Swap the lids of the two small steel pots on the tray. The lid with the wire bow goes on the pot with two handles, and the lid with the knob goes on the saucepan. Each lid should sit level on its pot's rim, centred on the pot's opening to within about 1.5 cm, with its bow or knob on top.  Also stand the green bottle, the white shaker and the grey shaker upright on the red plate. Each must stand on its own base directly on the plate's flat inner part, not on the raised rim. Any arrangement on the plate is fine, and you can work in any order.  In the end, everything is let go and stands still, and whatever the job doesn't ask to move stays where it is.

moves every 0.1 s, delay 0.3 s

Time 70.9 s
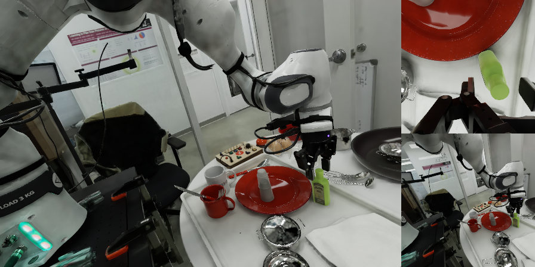C520 R562601375500600499592500539058e472462358

hold
hold
hold
hold
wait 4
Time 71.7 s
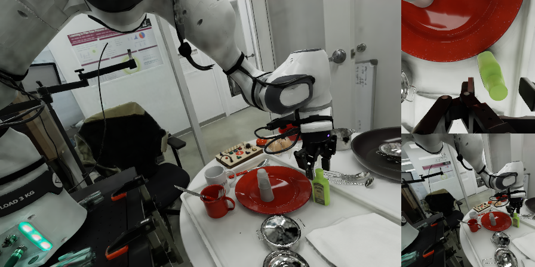C520 R562601375500600500592500539058e472462357

hold
R500500500500500501460
R500500500500500501460
R499500500500500501460
R499500500500500501460
R499500499500500501466
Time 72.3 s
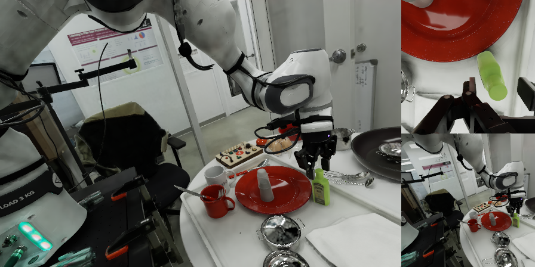C520 R562601375500600500592500539050e472462357

R499499499500500501475
R498499499500499501480
R498499500500499501480
R498499500500499501480
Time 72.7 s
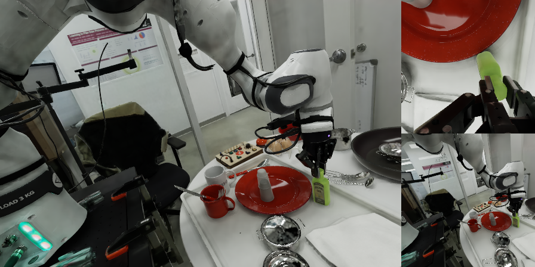C520 R562601375500600500592500538020e472462357

hold
hold
hold
hold
R500490500
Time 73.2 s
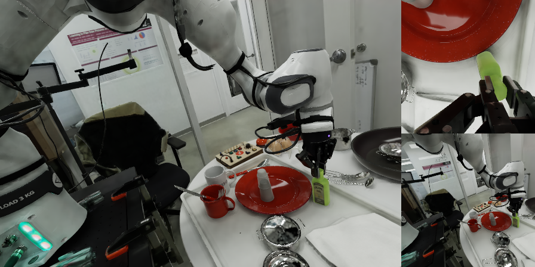C520 R562601375500600500592500538019e472462357

R500481500
R498471501
R496462502
R486466509
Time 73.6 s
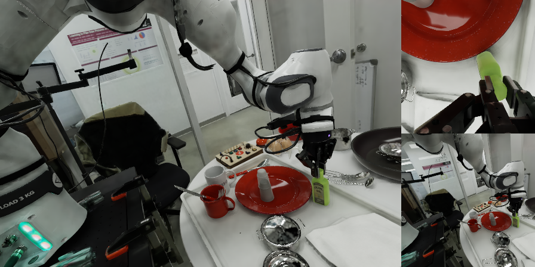C520 R562600375500600500592500539019e471461357

R475473517
R463484526
R457491532
R460495529
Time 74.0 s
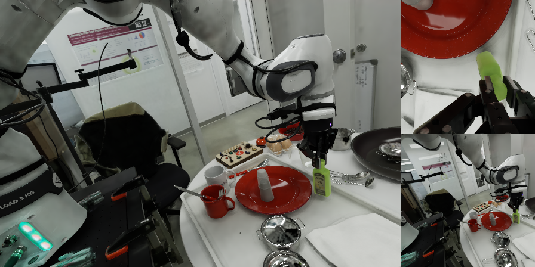C520 R563593377500600501592500539019e470458357

R462498529499503498490
R465500526499503497490
R468500523499503497490
R472502520499503497490
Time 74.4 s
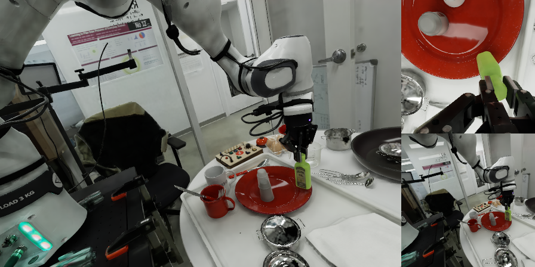C520 R552592388497600501591502541019e467452362

R476503516499504497490
R481503512500504497490
R486501507500503497490
R491503503500503497490
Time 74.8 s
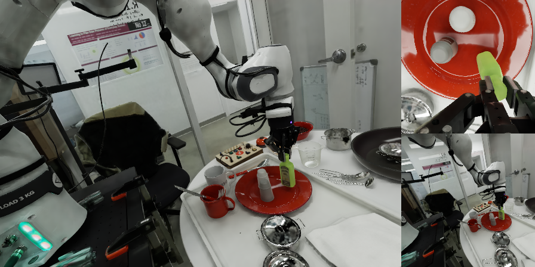C520 R544594396497600500591503541019e464451366

R495504500500503497490
R497506499500503496490
R499508499500503496490
R499510500500503496490
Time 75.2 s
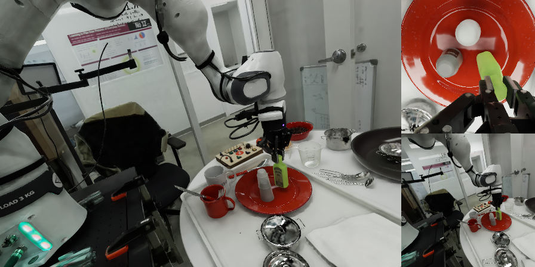C520 R541596398497600500591503541019e464451368

R499511500500503497490
R500509501500503497490
R501506501500503497490
R503503502500503496490
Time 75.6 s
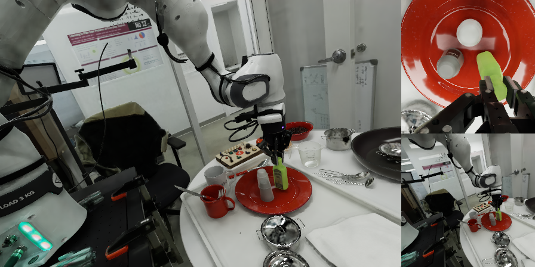C520 R541598398497600500591503541019e464452368

R503502502500503496490
R503502502500503496490
R501502501499502497490
hold
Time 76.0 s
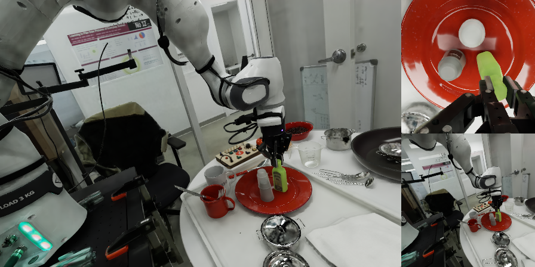C520 R541599398497600500591502540019e464453368

hold
R500499497
R500499496
R500499496
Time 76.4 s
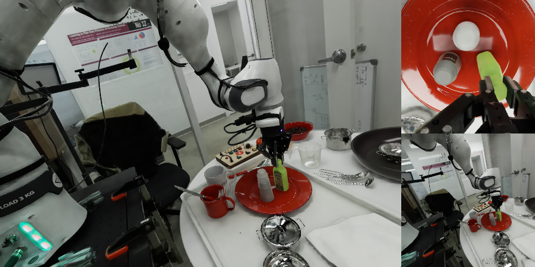C520 R541600399500600501592500539019e464453369

R500499497
R499499498
R499499499
hold
